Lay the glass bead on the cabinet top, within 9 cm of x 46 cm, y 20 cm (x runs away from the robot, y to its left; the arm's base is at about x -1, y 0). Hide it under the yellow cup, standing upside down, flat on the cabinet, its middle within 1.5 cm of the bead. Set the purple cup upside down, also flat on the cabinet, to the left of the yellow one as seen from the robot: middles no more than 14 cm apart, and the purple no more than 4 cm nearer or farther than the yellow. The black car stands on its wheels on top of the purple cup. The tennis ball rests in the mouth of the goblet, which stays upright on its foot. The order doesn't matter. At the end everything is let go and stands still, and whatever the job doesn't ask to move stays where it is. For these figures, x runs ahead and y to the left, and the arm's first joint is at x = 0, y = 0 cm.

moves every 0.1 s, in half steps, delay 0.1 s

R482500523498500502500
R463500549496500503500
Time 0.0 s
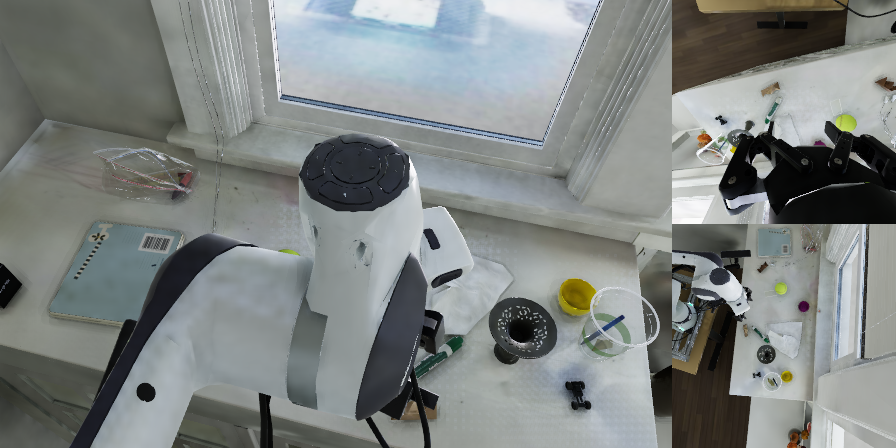C553 R514647322512598515410504543088e474574197

R464500551
R452498569495500505500
R446498580495502507500
R438496589493502509500
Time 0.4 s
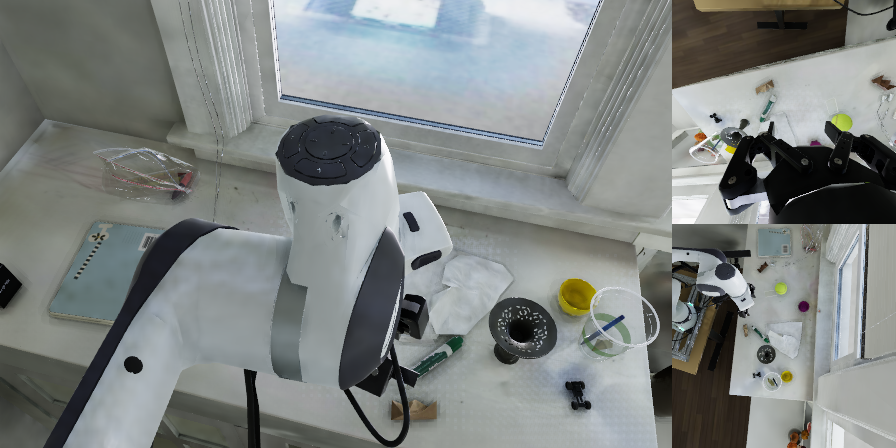C553 R508648329512598513410505542088e475572204

R447496574493502509500
R446496576493502509500
R444496576491502510500
R435494584491502510500
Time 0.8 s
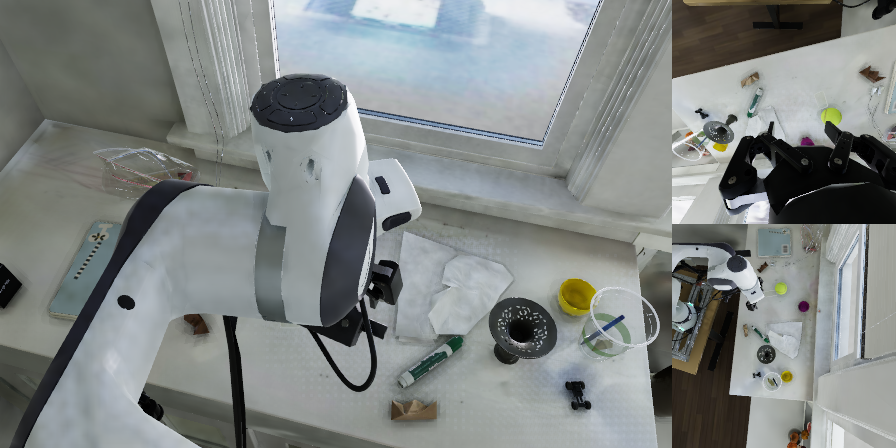C553 R502648338510599512409504542088e478570212

R444494566491502510500
R448510563489502510500
R450526563489502510500
R446536566487502510500
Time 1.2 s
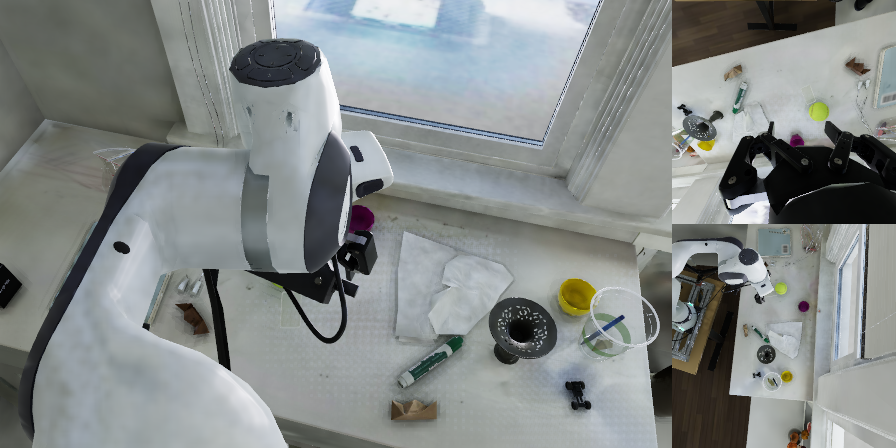C553 R495649348507599510409502542088e481569222

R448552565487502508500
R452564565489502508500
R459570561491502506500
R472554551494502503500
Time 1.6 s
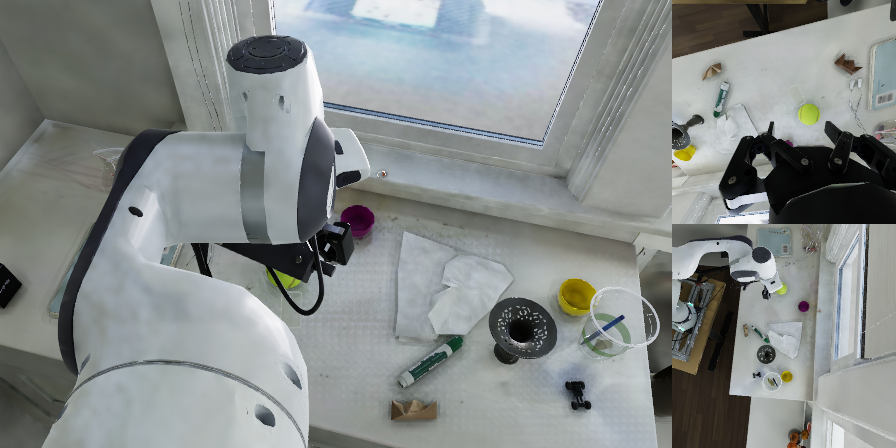C553 R488659354503600504409501542088e484570233

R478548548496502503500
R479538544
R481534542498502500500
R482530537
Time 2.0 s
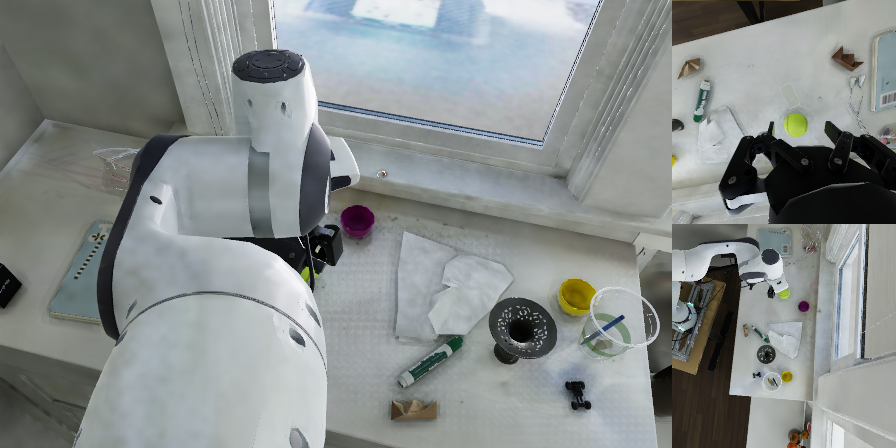C553 R485666359500600502410500543088e487571241

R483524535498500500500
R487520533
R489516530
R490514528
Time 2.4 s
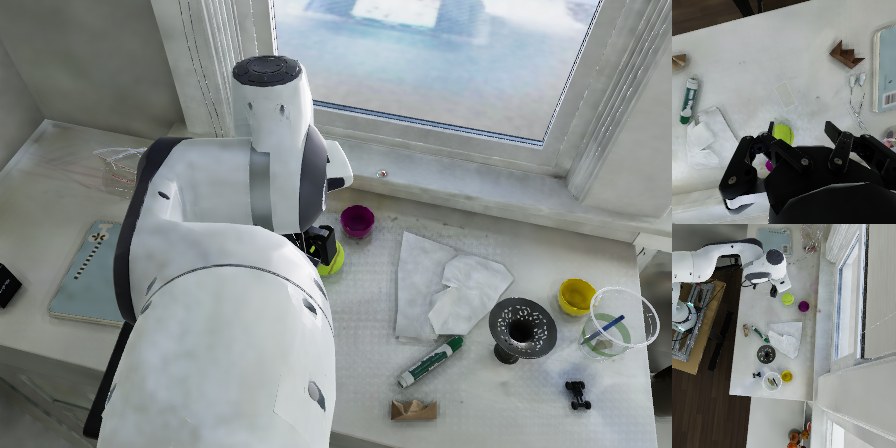C553 R483670361499600500410499543088e488572245

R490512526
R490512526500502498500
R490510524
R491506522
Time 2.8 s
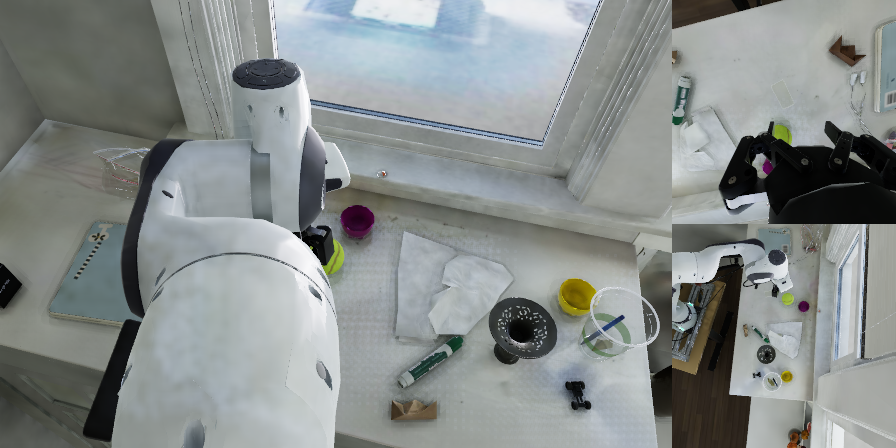C553 R482673363499600500410499543088e489573247

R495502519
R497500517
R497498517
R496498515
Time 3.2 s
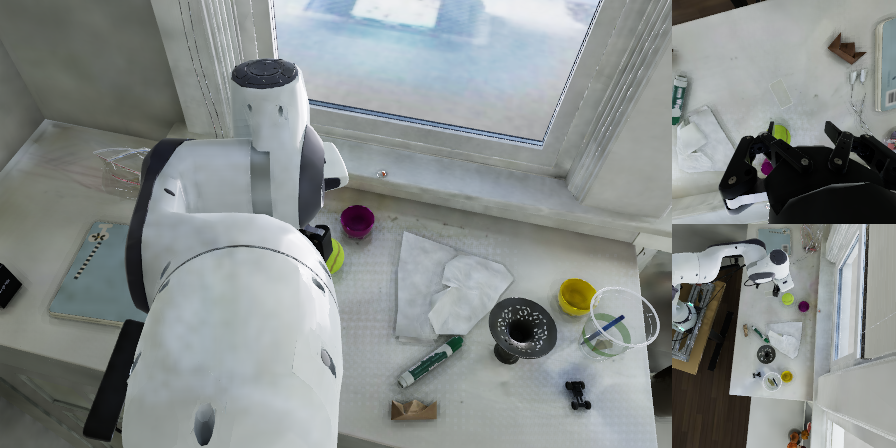C553 R482673364500600500410500543088e489573249

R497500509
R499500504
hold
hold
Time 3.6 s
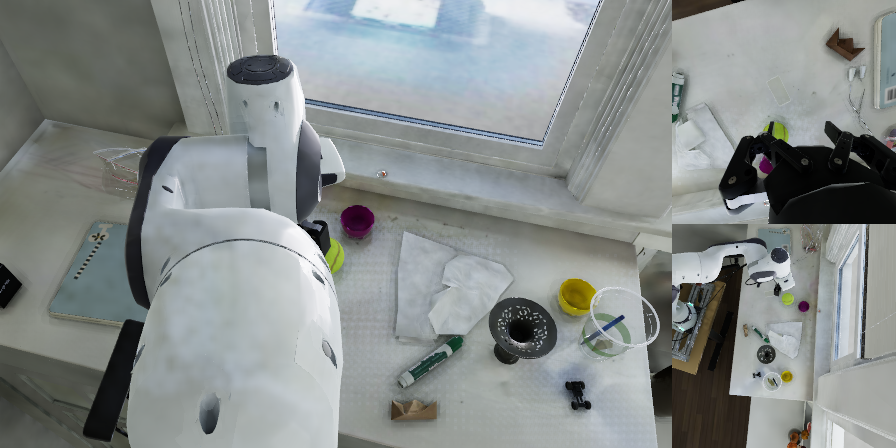C553 R482673365500600500410500543088e490573250

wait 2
R523478506
R545456515
R562466520
R570482517
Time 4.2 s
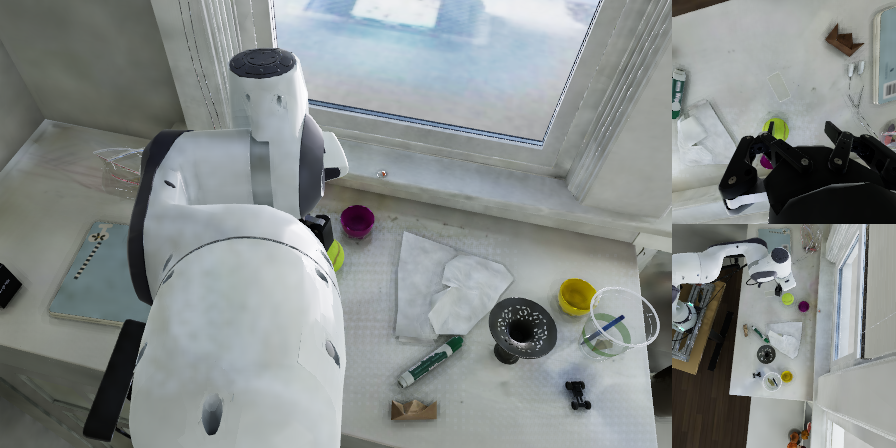C553 R485669368501600502411500545088e490574251

R563500512494496501500
R552512508494494501500
R539512504494494503500
R531510501494494503500
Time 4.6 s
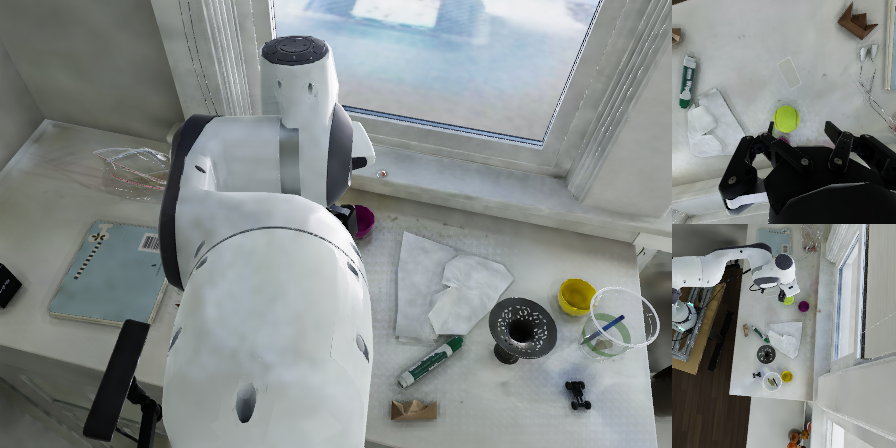C553 R492670371501600502411500546088e492574252

R526508500496494503500
R522510500496494501500
R522510498496494501500
R522512500496494501500
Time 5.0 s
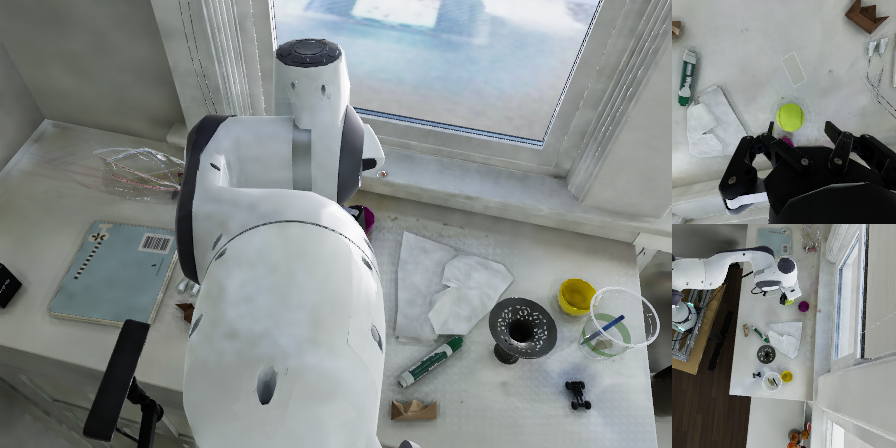C553 R495672371501600501411500545088e493575254

R522510500498494502500
R520506501498494502500
R518502499498494502500
R514500500
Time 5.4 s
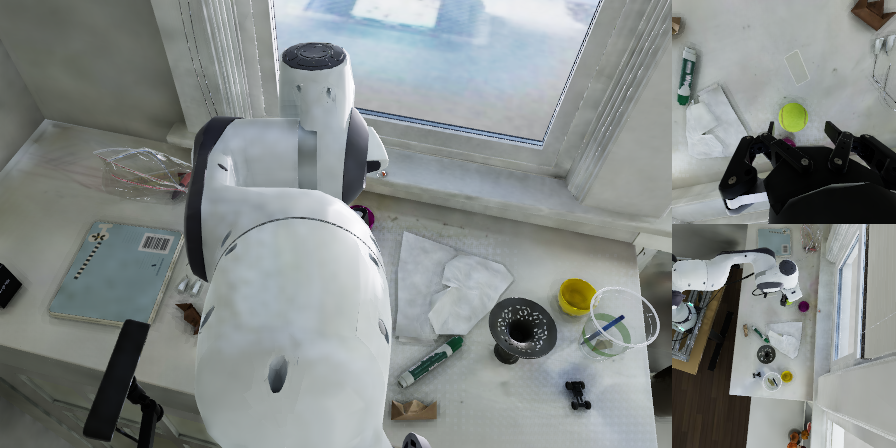C553 R496673371501600500411500545088e494576255

R512498498
R510498498
R510498498
R510498498
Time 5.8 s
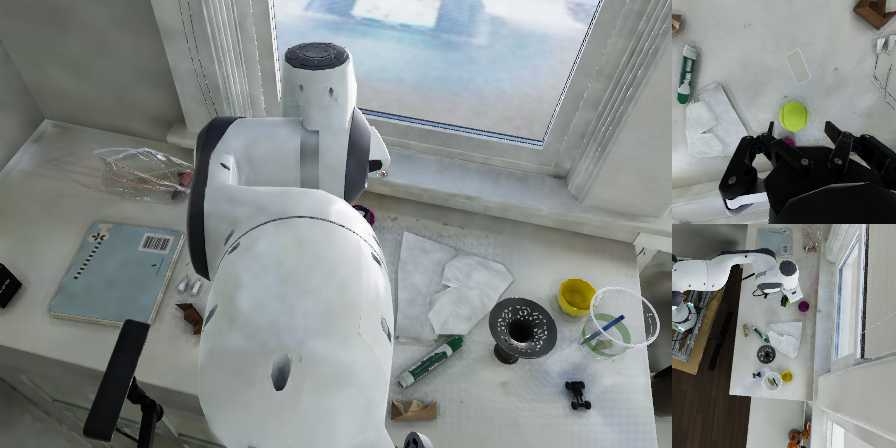C553 R497673372500600500410500544088e494576255

R506500497
hold
R497500496
R495500497
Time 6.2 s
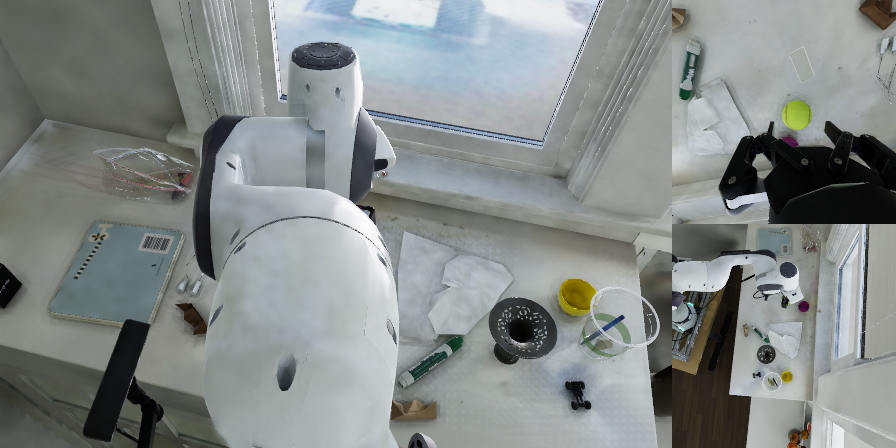C553 R498673372500600500410500543088e494576255

R495498497
R495498497
R495498497
R495498497
R496498499
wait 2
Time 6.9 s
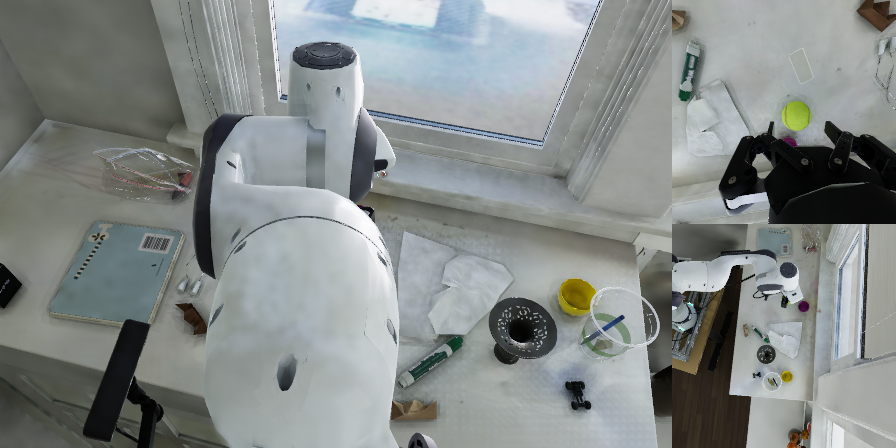C553 R498673371500600500410500543088e494576256

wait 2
R498516498
R498532498
R498550498
R498564500
R499564504
